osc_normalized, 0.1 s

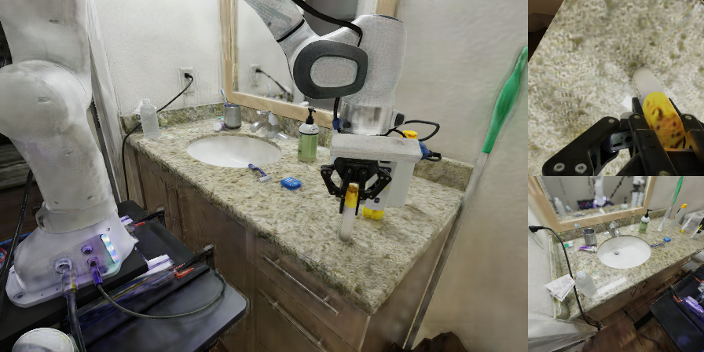R 390 -374 70, -2 -1 -100, -54 84 0, 24. Camera -85 -583 379, 65 62 -44, 70 -72 2

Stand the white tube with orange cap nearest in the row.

[0.000, 0.000, 0.000, 0.000, 0.000, 0.000, 0.88]
